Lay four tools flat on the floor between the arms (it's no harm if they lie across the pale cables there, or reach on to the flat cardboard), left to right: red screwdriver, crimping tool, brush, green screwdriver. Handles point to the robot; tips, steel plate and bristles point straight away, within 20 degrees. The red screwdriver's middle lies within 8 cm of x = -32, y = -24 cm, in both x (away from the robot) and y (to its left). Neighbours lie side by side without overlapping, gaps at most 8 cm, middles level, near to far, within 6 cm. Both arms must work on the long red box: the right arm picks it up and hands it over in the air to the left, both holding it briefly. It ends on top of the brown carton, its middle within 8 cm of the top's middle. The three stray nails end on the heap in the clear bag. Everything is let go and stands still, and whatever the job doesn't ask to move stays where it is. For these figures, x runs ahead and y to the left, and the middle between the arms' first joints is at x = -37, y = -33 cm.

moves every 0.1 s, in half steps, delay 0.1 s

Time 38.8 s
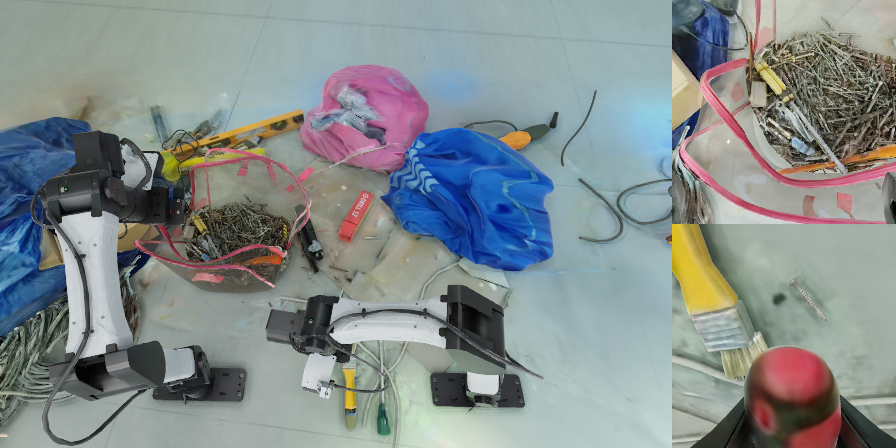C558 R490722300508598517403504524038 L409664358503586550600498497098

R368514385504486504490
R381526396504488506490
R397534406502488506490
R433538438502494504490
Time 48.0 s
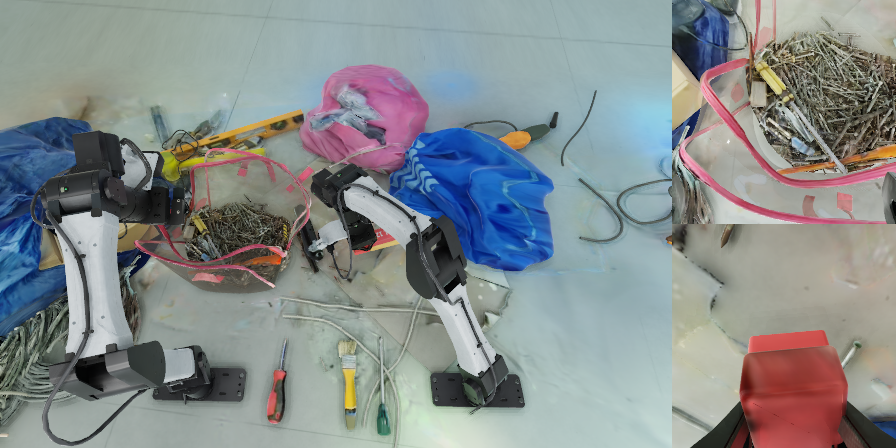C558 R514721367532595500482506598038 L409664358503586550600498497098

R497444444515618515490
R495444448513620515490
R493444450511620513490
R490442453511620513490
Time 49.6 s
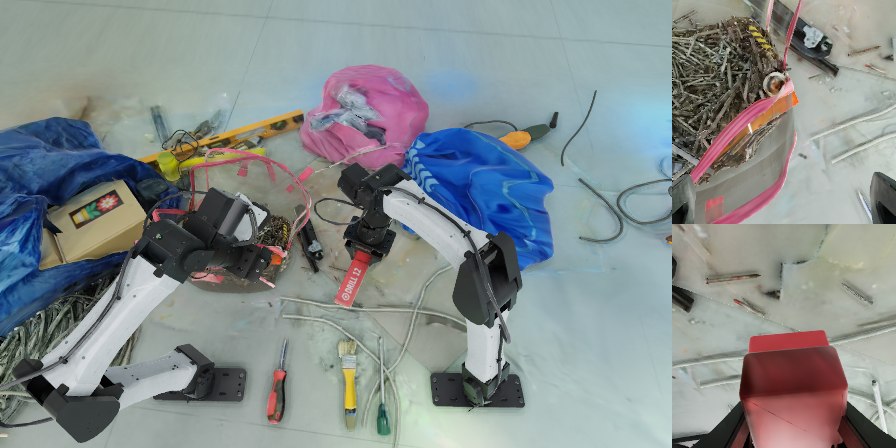C558 R511703350480596482587509452037 L456681340524586544584504446085

R485442483491560520490 L633544439516526507500
R489454487495538516490 L619540446518522509500
R493460490499524514490 L602534455518516509500
R494462492501514512490 L565528481516506507500
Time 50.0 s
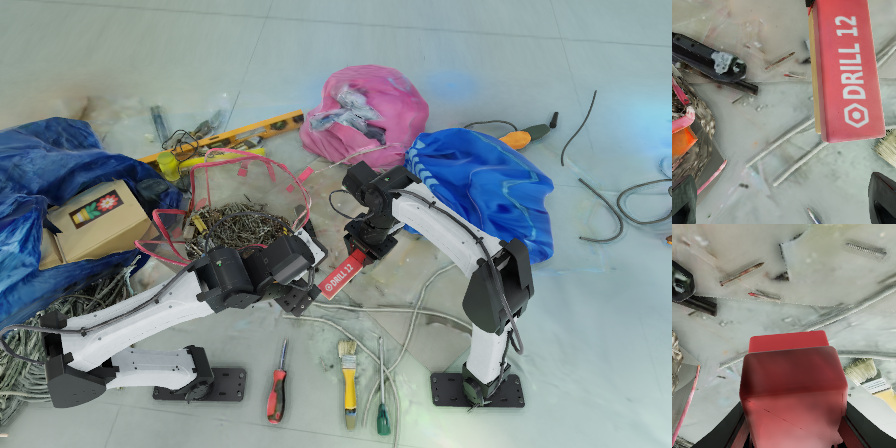C558 R509701349471595485570510430037 L480687328533584543569510428085

R496460492503508510490 L538528502512500505500
R496458494505506510490 L521536521510496503500
R496458494505504510490 L517550529506496502500
R496462494505504510490 L509552526504498506500
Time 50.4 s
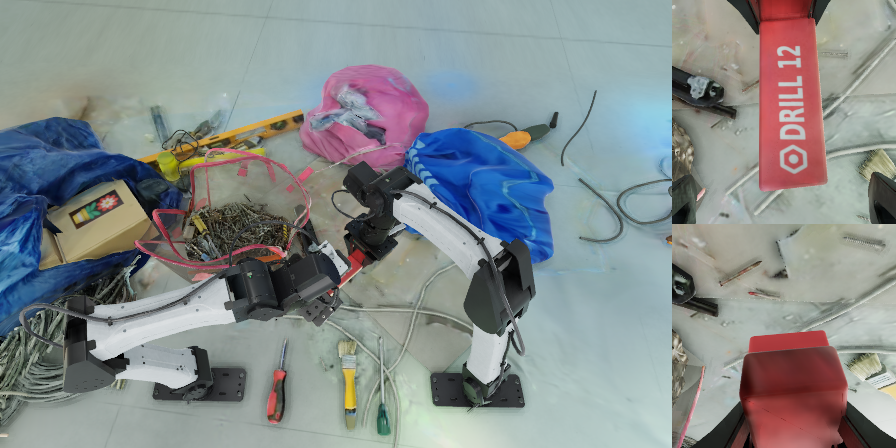C558 R509700348470594485568510427037 L489692328535581546567513427085

R496474496504502506490 L501544522502498508500
R496488498 L495526518502498506500
L495516514
L493512510502500504460
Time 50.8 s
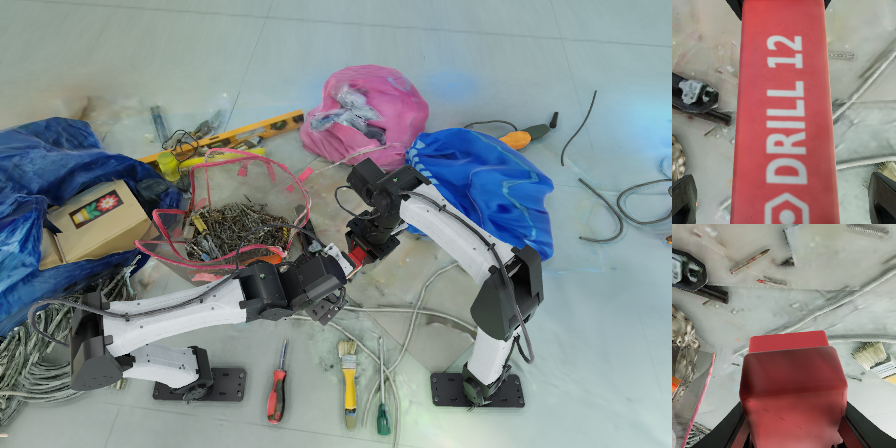C558 R509696348466593488566514426037 L491697330534581547567514427085

L494512508502500504460
L494512508502498504460
R498498504 L496510508502498504460
L494508508502498504462
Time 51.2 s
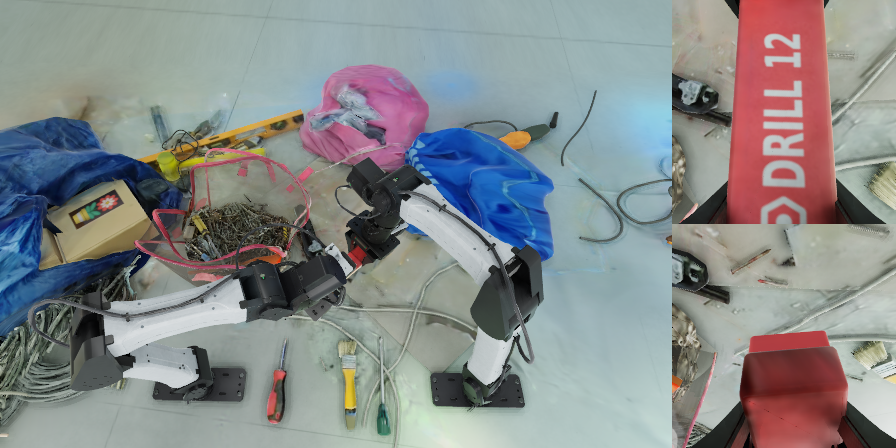C558 R509696348466593488566514426037 L491697330534581547566514427039

L494508506502498504462
L494508504500498504462
L494508504
L494508502
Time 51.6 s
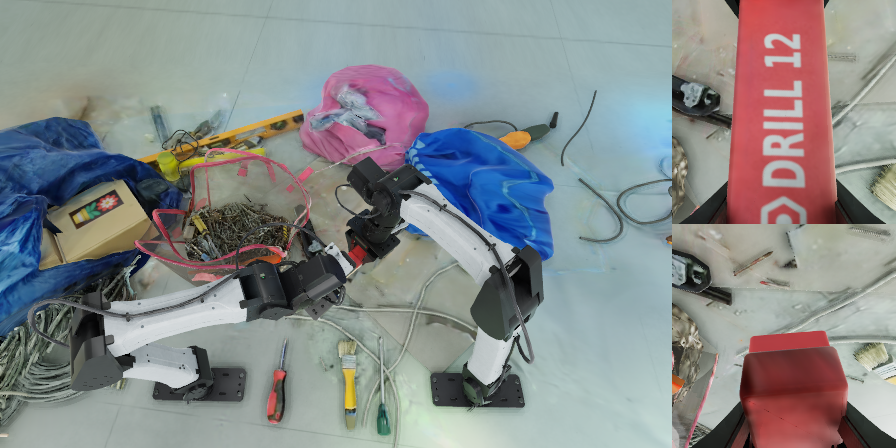C558 R509695348466593489566515426037 L491697331534581547566515427038

L494508502
L496508502
L496508502
L496506500
L496504500
L496504500
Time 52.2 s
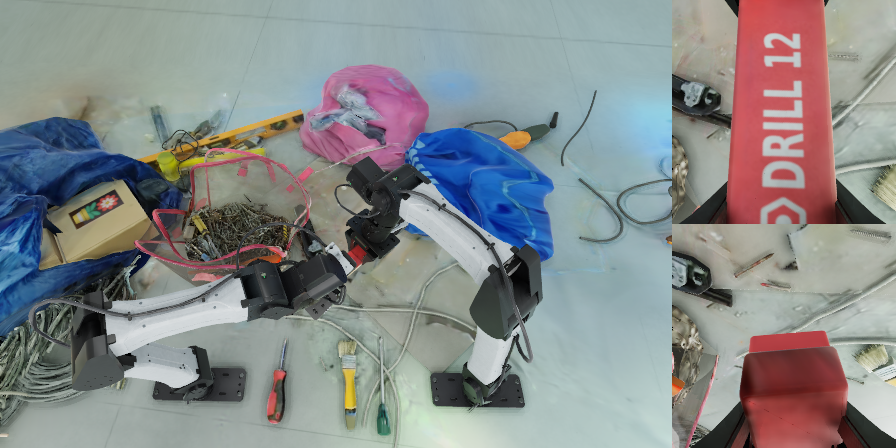C558 R509696349467594489566515426037 L491697331534581547566515427038

hold
R498500498498500502540
R498500498498500502540
R500500498500500502532
R508508498 L514472501505502488490
R510510499500500494500 L516466501505502486490
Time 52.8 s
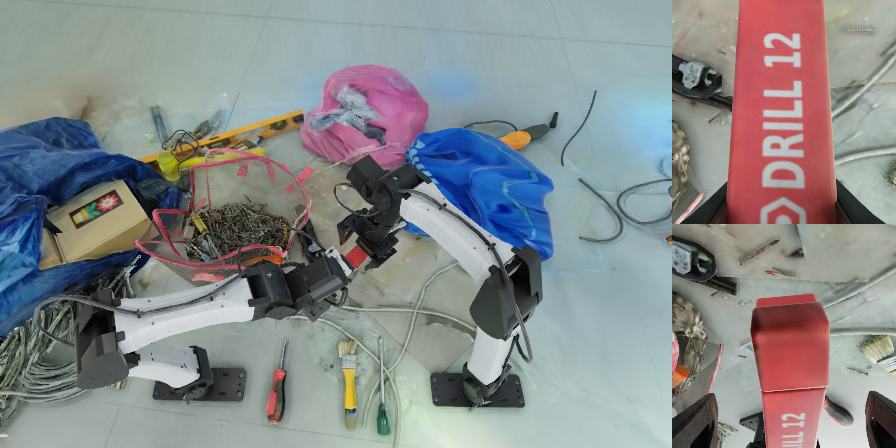C558 R508694348463592487565516426076 L488702331527585546566518427038

R512510499500500494500 L516466501505502486490
R510510501500500494500 L514470499505502488490
R514498505 L503470490504502492490
R518486507 L491472482502502494490
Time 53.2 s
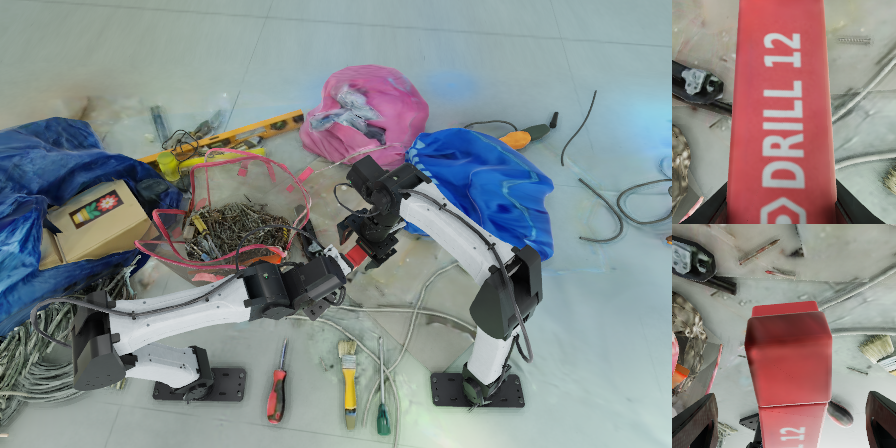C558 R508694348463592487566516426076 L488700331530583547567517427038

R525458521 L472470470
R528432540 L460470460500498498490
R544430544518494499500 L429462478494484494490
R562444537526486497500 L402458501491470489490
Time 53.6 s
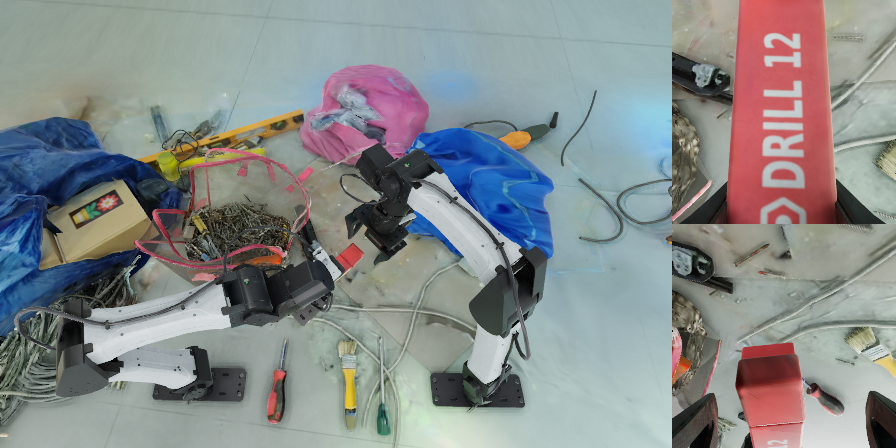C558 R513686349464593487565515426076 L483695327532582548567516427038

R599448525541474490500 L380452530487456483490
R629432519555464487500 L369450549485448481490
R654422506563456479500 L375460552485450483490
R662432500560452469500 L385468548485456485490
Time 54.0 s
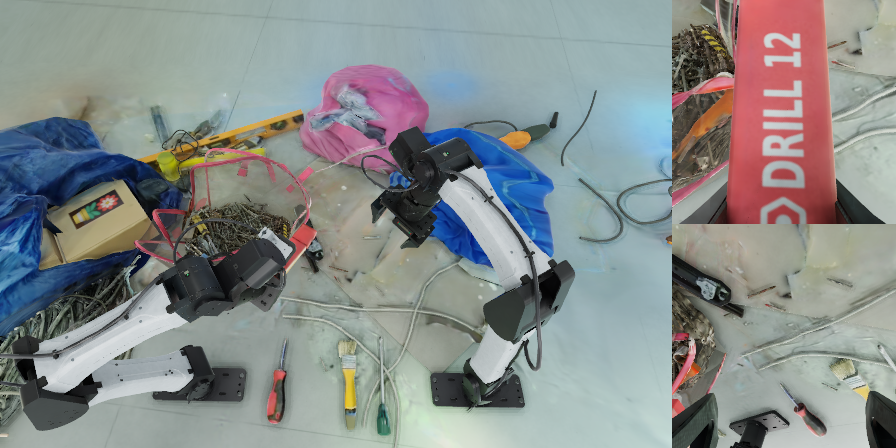C558 R528677354467594502572527436076 L461686333524582552585508448038

R664454499552448459500 L396480543487466489490
R666468501547446452500 L400488541488470491490
R666474499543444448500 L402494539490474493490
R666472499541444446500 L400498541490476493490
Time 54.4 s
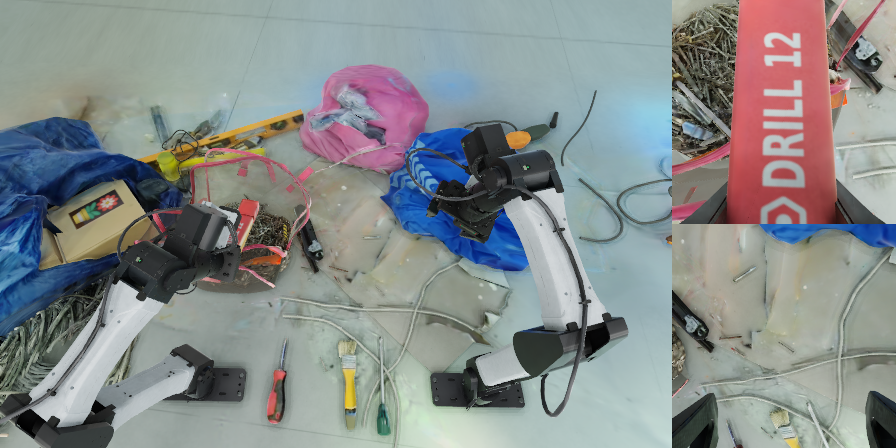C558 R555667352479595524587529459076 L439682343512582555597502477038

R648472500535446446500 L394504544492476496490
R632476499529448447500 L387508550492476496490
R594486499518456457500 L381516558494476494490
R564492499510464466500 L374516566496476494490
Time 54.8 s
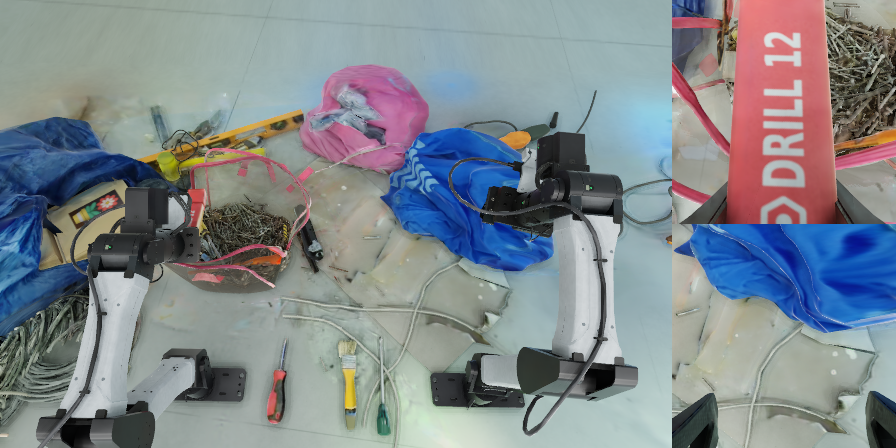C558 R579661352496592540597513482076 L415682350497584555600501503038

R528498501505474480500 L371524563494476492490
R512500505503484488500 L371524563494474492490
R504500504502490494500 L367532563493472490490
R504498504502496498500 L365536563491470487490
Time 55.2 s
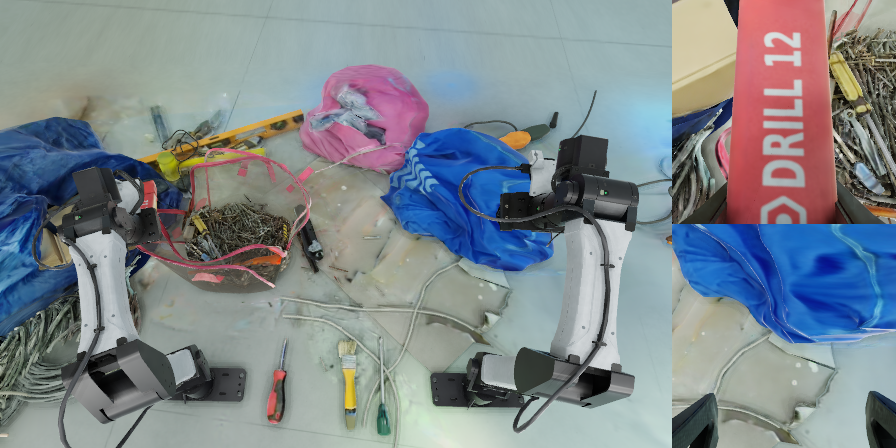C558 R585661351500591541600502494076 L387686361485586548596501528038

R504498504 L363542563489468487490
R504498504 L361548561487466487490
R502498504 L375552554487468487490
L388556542487466487490
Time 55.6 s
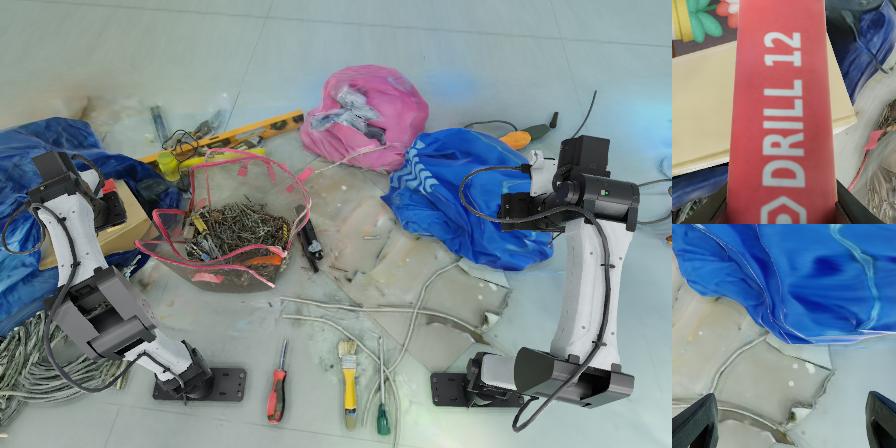C558 R585661351501591542600502495076 L366692370481590539590500544038

L431560524489476489490
L463562512492484492490
L488552505496492494490
L496546502498496494490
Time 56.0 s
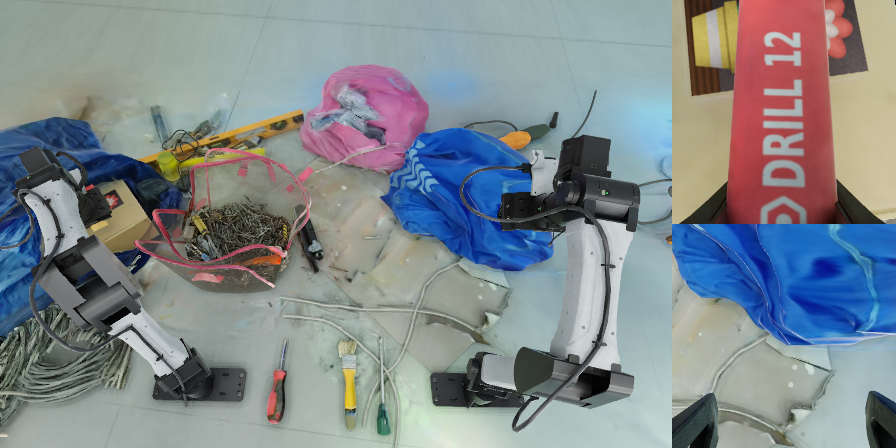C558 R585661351500591542600502495076 L354699375478592533584500554038

L504548492495498490490
L507542490495498490490
L504534492495498490490
L504532492495498490490
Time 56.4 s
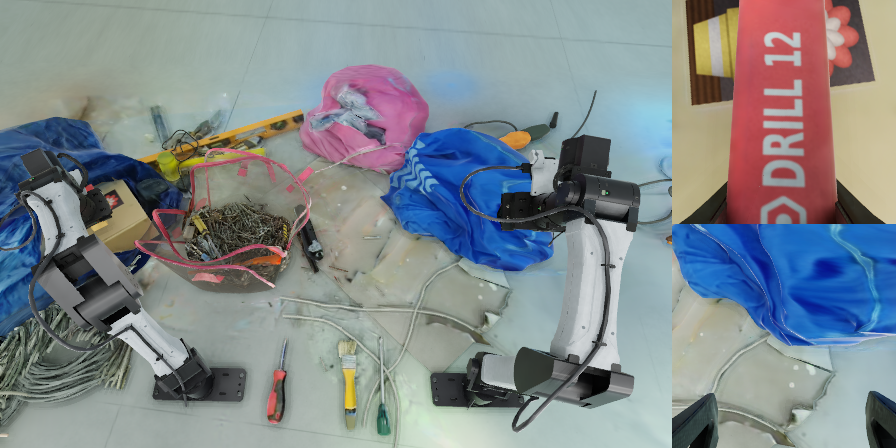C558 R585661351500591542600502495076 L353701376478592533584501555038

L504532492496498492490
L506532494496498492490
L506528494496498492490
L504518498498500494490
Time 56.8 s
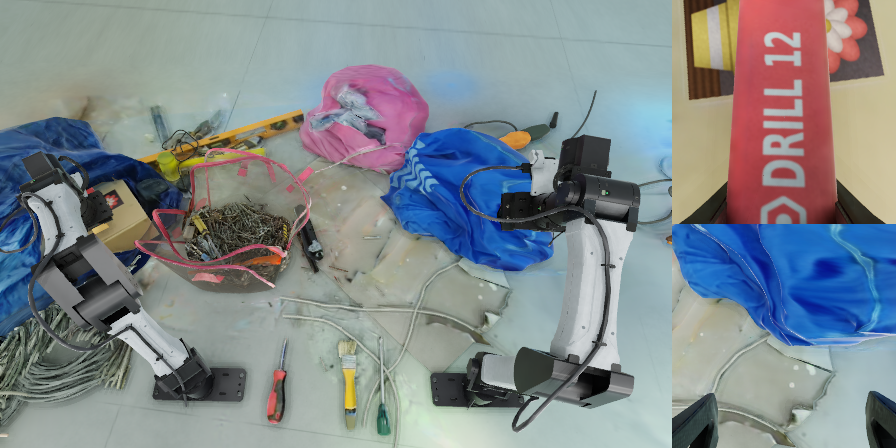C558 R585661351500591542600502495076 L353703375478592532583500555038

L504510500
L504506500
L504504502
L504504500
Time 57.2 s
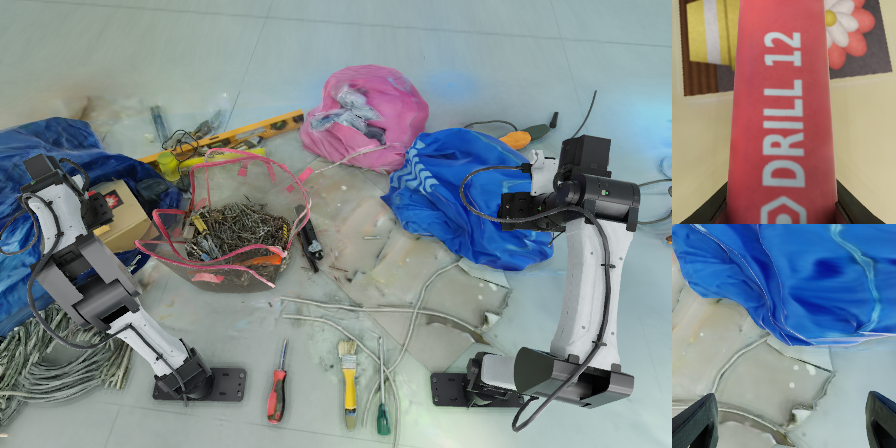C558 R585661351500591542600502495076 L353705374479593531583500556038

L504502502
L504502500
L504502500
hold
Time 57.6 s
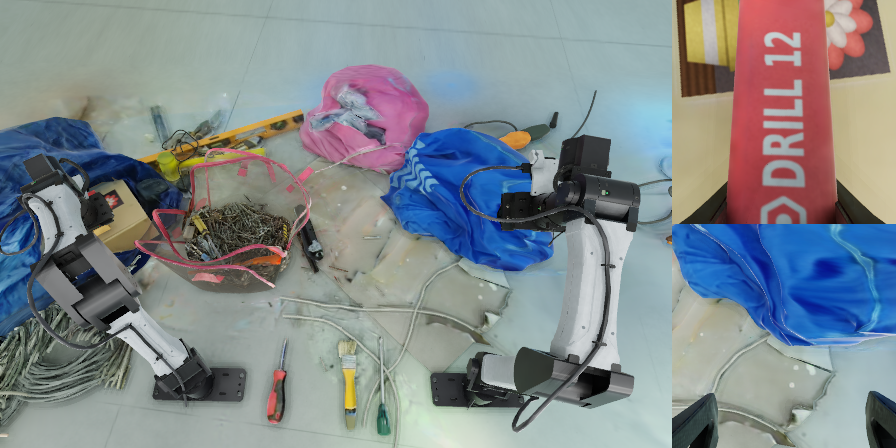C558 R585661351500591542600502495076 L353705375480593532583499556038

hold
L502502500498500498526
L502502500498500498526
L502502500498500500522
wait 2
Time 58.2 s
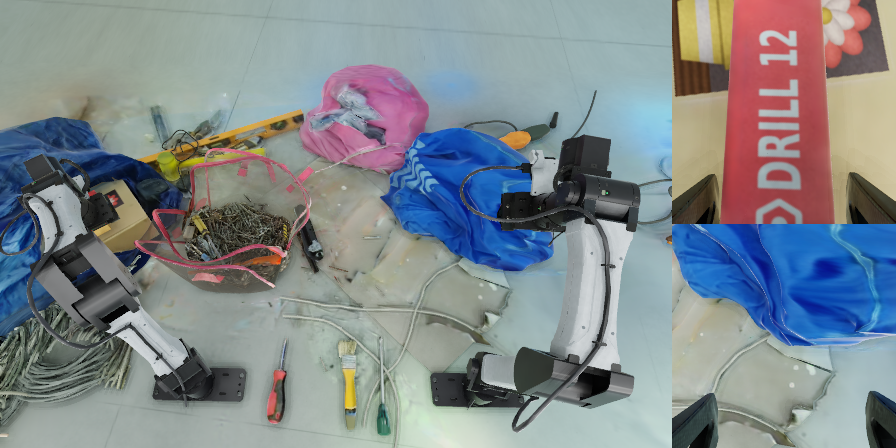C558 R585661351500591542600502495076 L354705375481593532583498555063

hold
hold
L498482500
L498466500
L494432506
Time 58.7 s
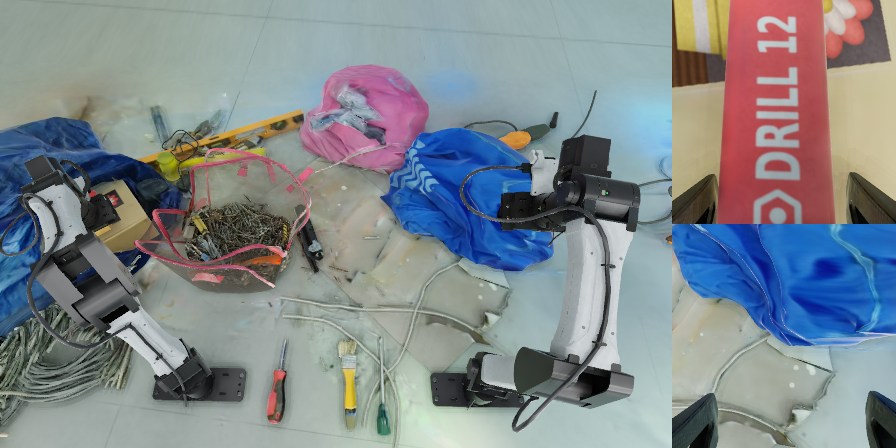C558 R585661351500591542600502495076 L354705373482594530583498556063

L489406511506500504500
L514414505501516510500
L542434498495532514500
L587450481483558519495
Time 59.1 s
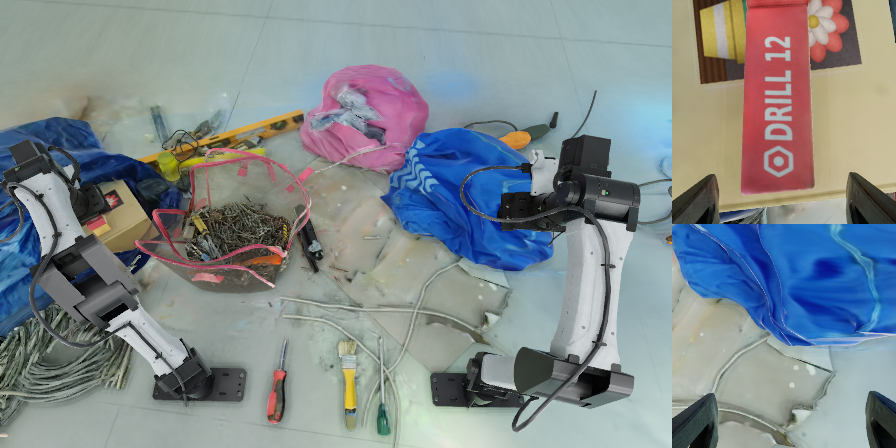C558 R585661351500591542600502495076 L356695373484595528584499554063

L622438474481580525495
L640434465481596527493
L644448459479602527500
L644466463477604525494
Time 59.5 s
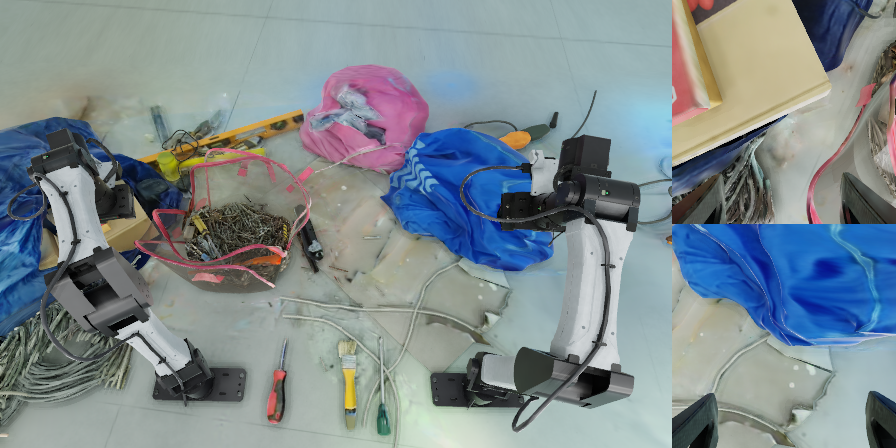C558 R585661351500591542600502495076 L377689369487597522598509516056

L646474466477606523500
L646480468481606519494
L646482470485606517500
L650486470487604515494
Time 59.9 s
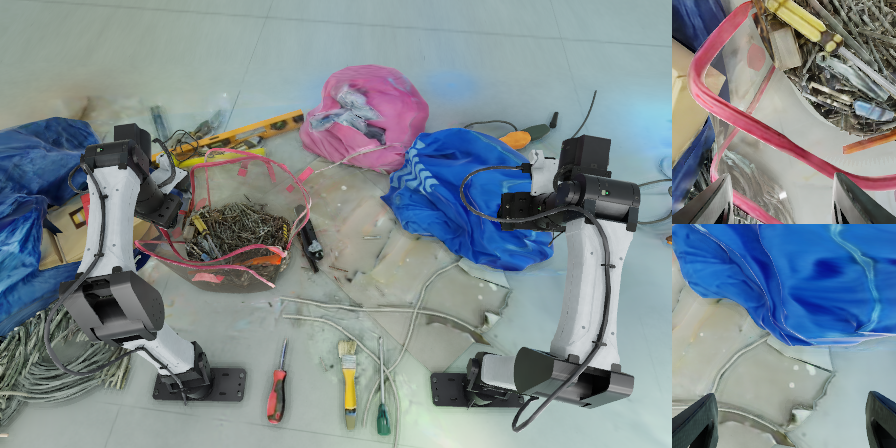C558 R585661351500591542600502495076 L404686364490598515590515459049

L652492470487604515495
L654502470487604513494
L652508474489602513495
L651520478489600511493
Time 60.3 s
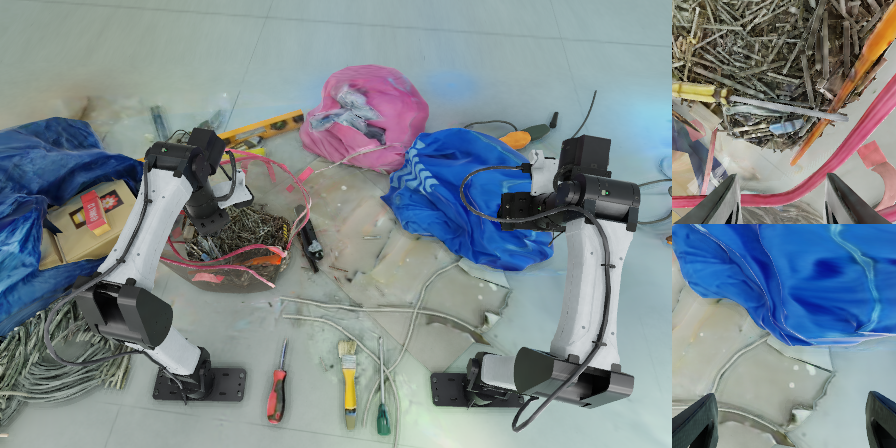C558 R585661351500591542600502495076 L431685359492599512552514415041

L653528482489600511495
L653534484491598510500
L655538484494596508500
L653548486496594508500
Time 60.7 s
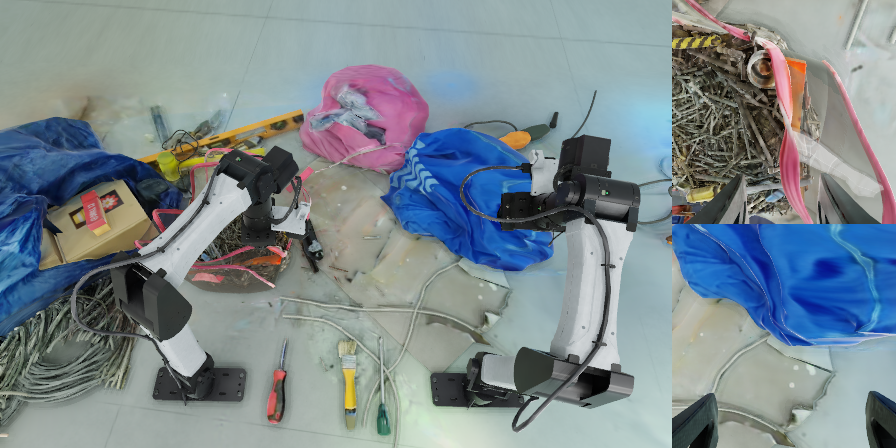C558 R585661351500591542600502495076 L458692354491599506500506400036

L653556486496592506500
L645568484496590506500
L641578483496588506500
L617586486498574504500
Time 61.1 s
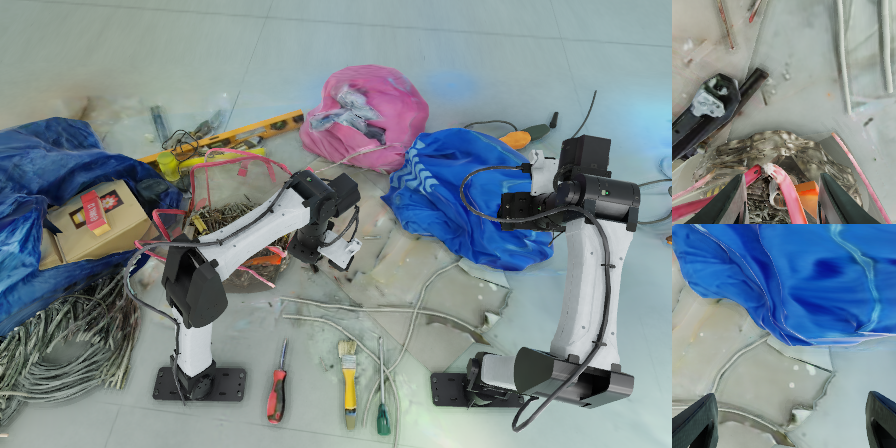C558 R585661351500591542600502495076 L483705351489599505453500412036

L595590489498564502500
L552574497500542502500
L518566499498526502500
L500552500498514504500
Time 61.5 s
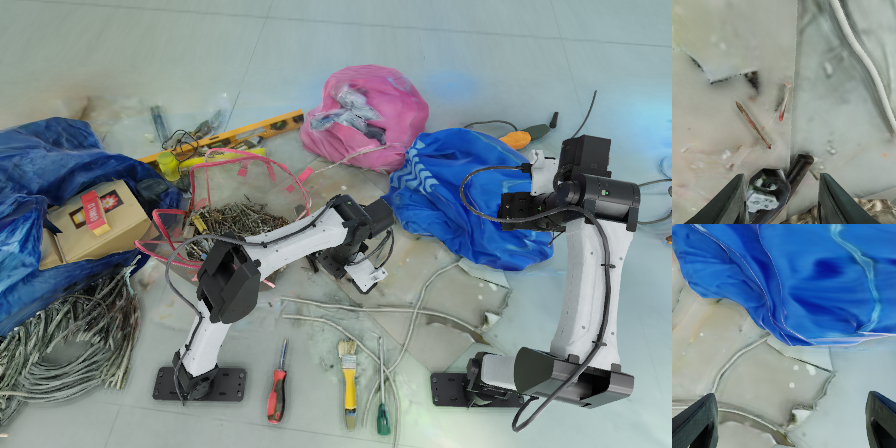C558 R585661351500591542600502495076 L498719350491599507430499428036

L496540500500508504500
L498524500500506502500
L498514500
L500510502
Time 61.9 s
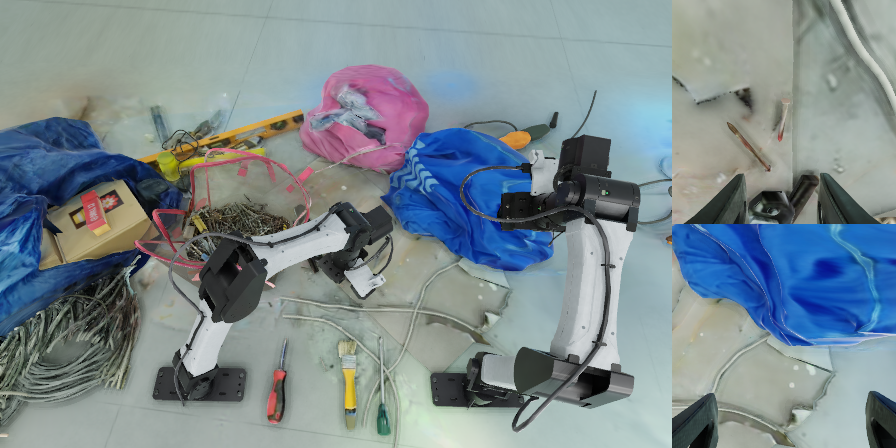C558 R585661351500591542600502495076 L497724350490599507428498431036

L500508502
L500508500
L498506500
L498506500
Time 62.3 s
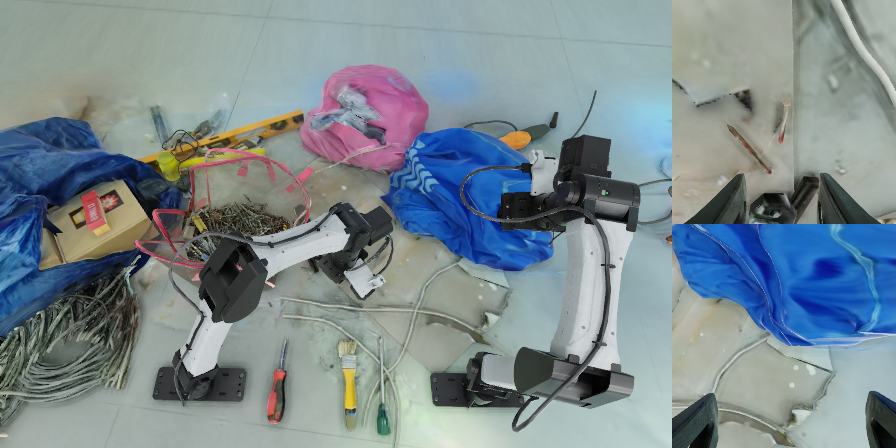C558 R585661351500591542600502495076 L497725350490599507427498432036

hold
hold
hold
hold
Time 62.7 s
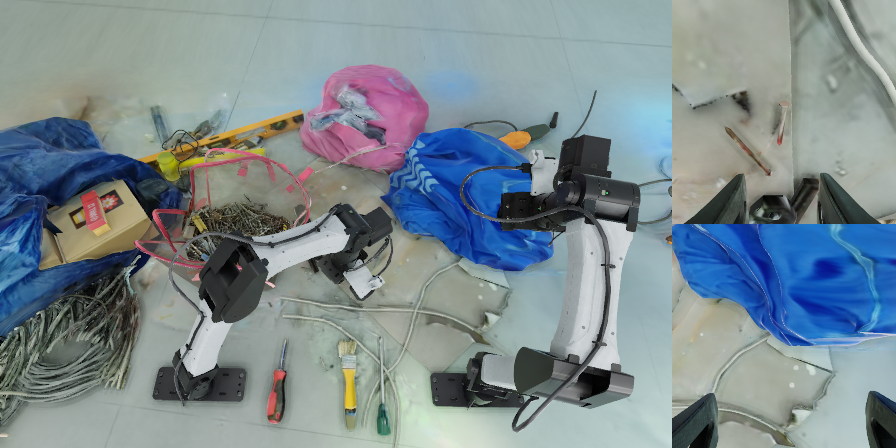C558 R585661351500591542600502495076 L497725350490599507427498432036

L498510502500506500500
L496520502500510500500
L490534499500522502500
L486542497500532502500
L484540503498526502500
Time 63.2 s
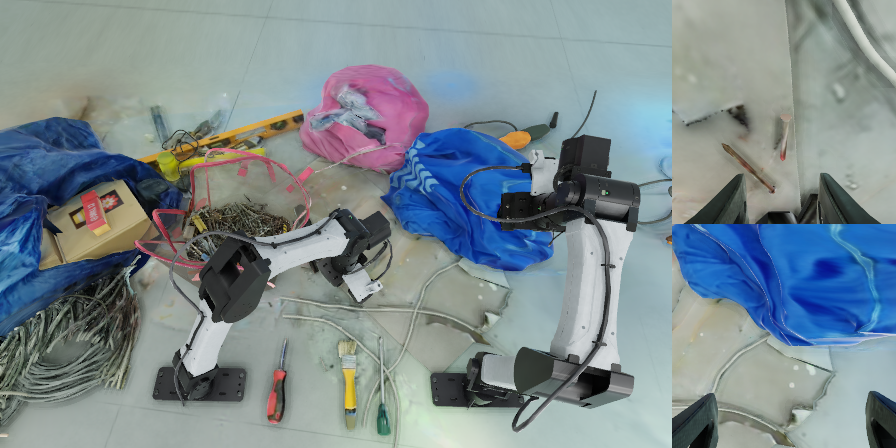C558 R585661351500591542600502495076 L497730350491599508422498437036

L483532509498516500500
L489522513500508498500
L487520511
L492516508
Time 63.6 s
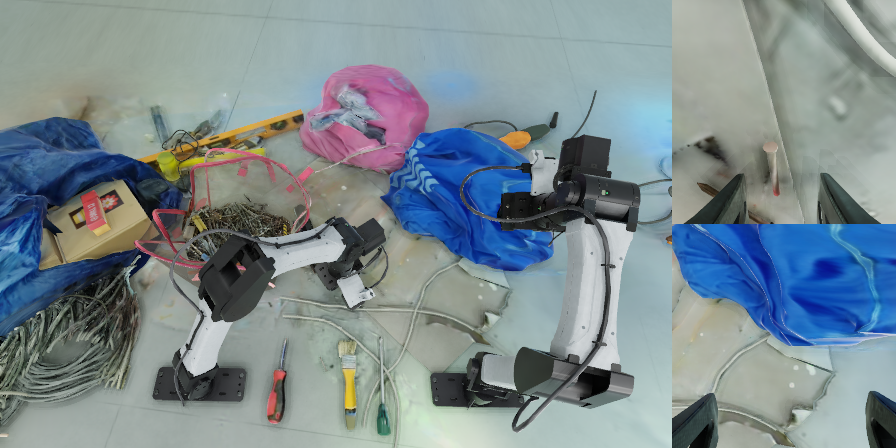C558 R585661351500591542600502495076 L496737351492599509417498445036

L494514508
L498512498
L503512490
L503512490
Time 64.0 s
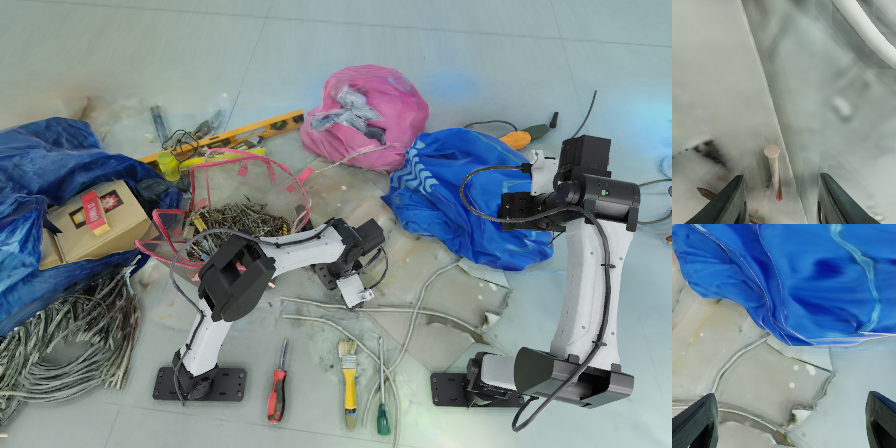C558 R585661351500591542600502495076 L496737351492599510416499446036

L500512492
L498512494
L498512494
L498512494
L498512494
L498510494
L498510494
L498510494498496502465
L498510494498498502465
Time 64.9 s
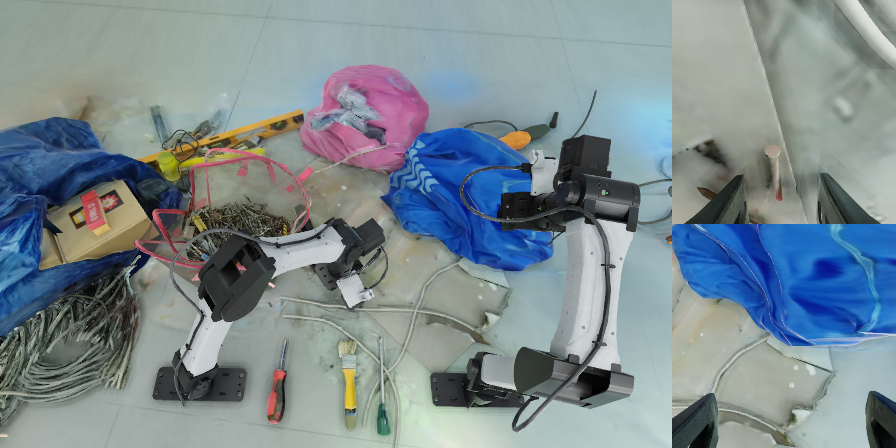C558 R585661352500591542600502495076 L496737351493599510416499445024

L494510492496498504488
L498512494
L498510494
L498510494
L498496494
L498480494
L494434500498496500498
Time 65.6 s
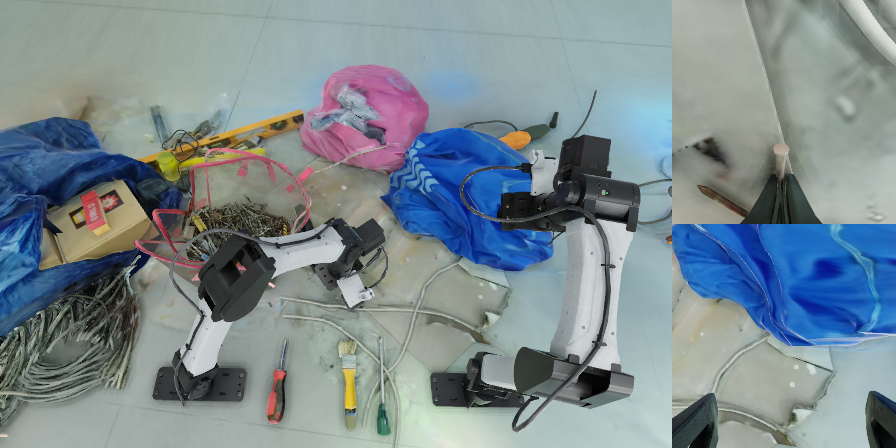C558 R585661352500591542600502495076 L496737351492599510417499445003

L492390506500494498498
L478348533509480486498
L461322554515468477498
L424318576519452473498
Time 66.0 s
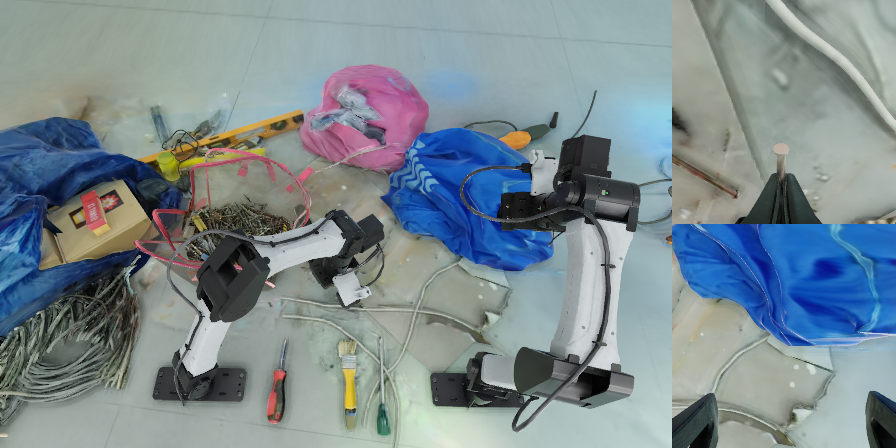C558 R585661352500591542600502495076 L489728349483599504420489442003

L405328589522444469498
L385370592518442471498
L373402591515442473498
L367446589513444475498
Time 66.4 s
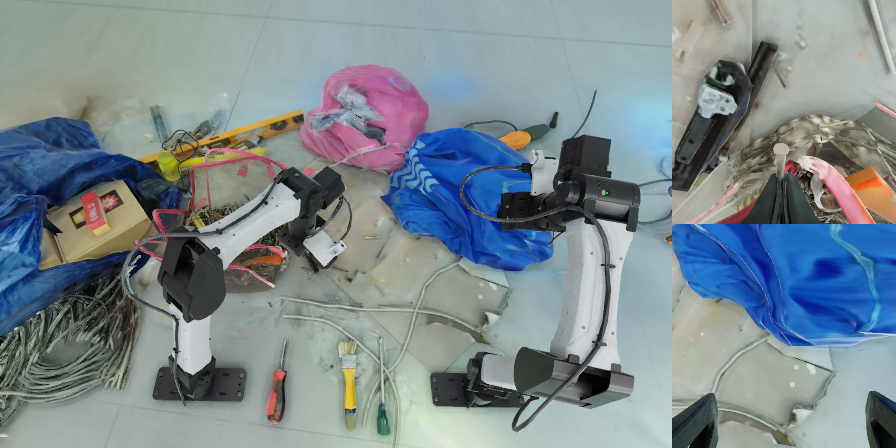C558 R585661352500591542600502495076 L471709363490599507440500420003

L365476585513448477498
L370510577511452479498
L372530569507458478498
L389546556507466480498
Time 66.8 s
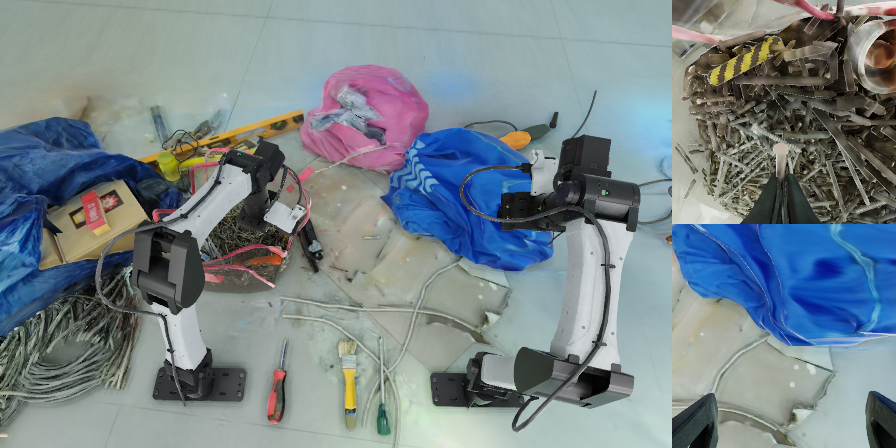C558 R585661352500591542600502495076 L447712378496600509470507405003

L405560547505472484498
L445562525501486488498
L471554513500494492498
L492528508502500492498
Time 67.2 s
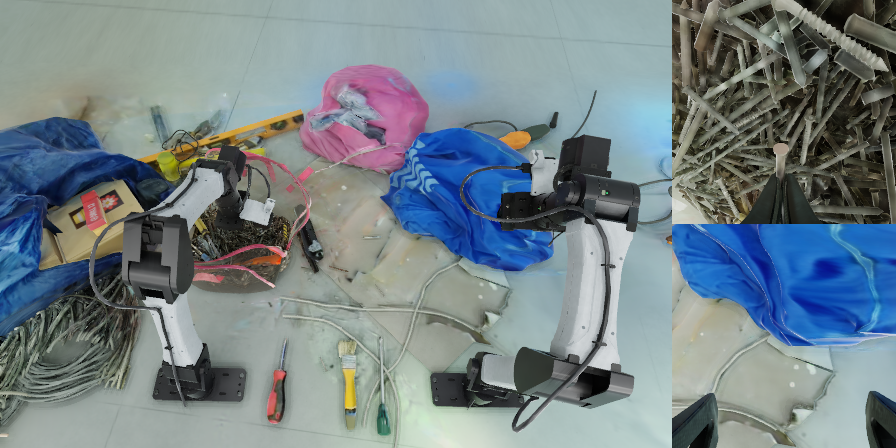C558 R585661352500591542600502495076 L432725385500600510487510401003

L498512506504502494498
L498496508504502494498
L498488508504502494498
L495482510506502494498
